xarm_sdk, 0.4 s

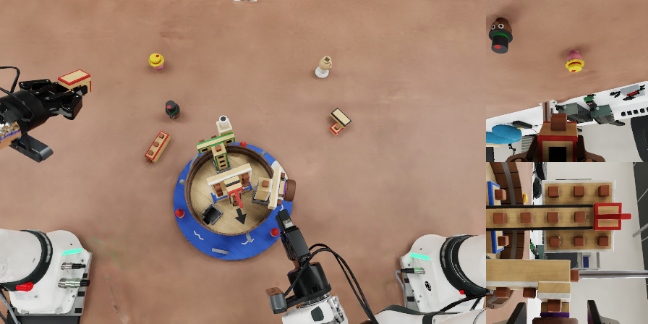R 91 -83 210, 93 36 1, -1 0 100, 55. L 379 402 273, 77 -34 -54, 45 89 9, 32. Camera 0 1 849, 32 1 -95, 1 -100 0
right.set_servo_cartesian([91.1, -83.2, 210.3, 89.7, 0.3, 110.8])
right.set_gripper_position(530)
left.set_servo_cartesian([379.4, 401.5, 273.4, 170.4, 56.9, 145.2])
left.set_gripper_position(303)

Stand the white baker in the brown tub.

right.set_servo_cartesian([91.1, -83.9, 209.6, 89.8, 0.2, 110.7])
right.set_gripper_position(535)
left.set_servo_cartesian([379.4, 401.4, 273.5, 170.4, 56.9, 145.2])
left.set_gripper_position(4)
